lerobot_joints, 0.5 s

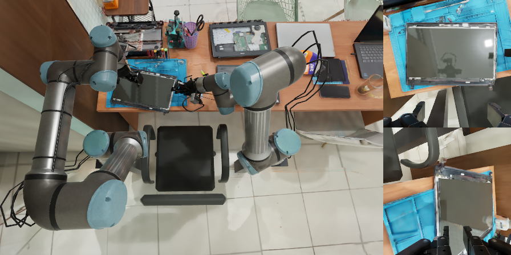R joints 116 -63 138 -202 -53 52, 317 85 68, 17 75 -64, 13 62 77, 24. L joints -88 -56 -125 -88 90 -166, 261 276 251, 0 0 -100, -21 -98 0, 87. Camera -208 4 1136, 29 0 -96, -1 -100 0
{"right_j1.pos": 116.3, "right_j2.pos": -63.2, "right_j3.pos": 138.4, "right_j4.pos": -202.4, "right_j5.pos": -53.2, "right_j6.pos": 51.6, "right_grip.pos": 27, "left_j1.pos": -88.4, "left_j2.pos": -56.5, "left_j3.pos": -125.4, "left_j4.pos": -88.2, "left_j5.pos": 90.3, "left_j6.pos": -166.3, "left_grip.pos": 99}

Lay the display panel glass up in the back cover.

{"right_j1.pos": 114.9, "right_j2.pos": -69.7, "right_j3.pos": 140.0, "right_j4.pos": -196.4, "right_j5.pos": -52.5, "right_j6.pos": 50.1, "right_grip.pos": 90, "left_j1.pos": -88.4, "left_j2.pos": -56.5, "left_j3.pos": -125.4, "left_j4.pos": -88.2, "left_j5.pos": 90.3, "left_j6.pos": -166.3, "left_grip.pos": 100}
